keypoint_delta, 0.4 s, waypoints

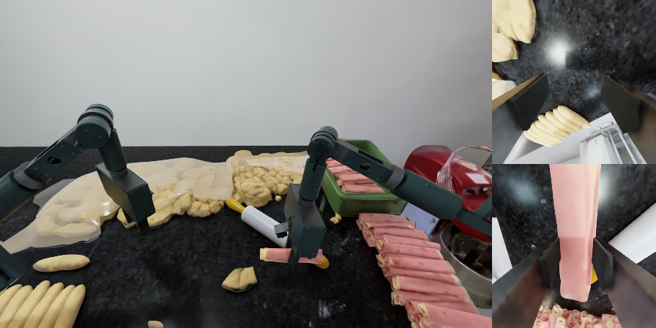R 112 503 360, -11 99 -10, -1 10 100, 31. L -273 448 407, -1 100 0, 76 1 -65, 56. Base. Camera 601, 0 55 83, 100 0 0

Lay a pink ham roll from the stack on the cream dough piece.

R390502483526506519511499509 L500500500 B500500500
